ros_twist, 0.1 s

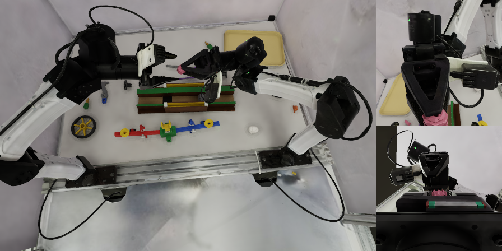R 206 -10 405, -26 94 24, 30 31 -90, 25. L 193 20 425, 8 -96 -28, -94 2 -34, 55. Camera -145 5 885, 36 -2 -93, -9 -100 -2

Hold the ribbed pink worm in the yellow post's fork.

right_twist: {linear: {x: 0.000, y: 0.000, z: 0.000}, angular: {x: 0.00, y: 0.00, z: 0.00}}
right_gripper: {position: 0.019}
left_twist: {linear: {x: 0.004, y: -0.008, z: -0.014}, angular: {x: 0.04, y: -0.03, z: 0.00}}
left_gripper: {position: 0.055}
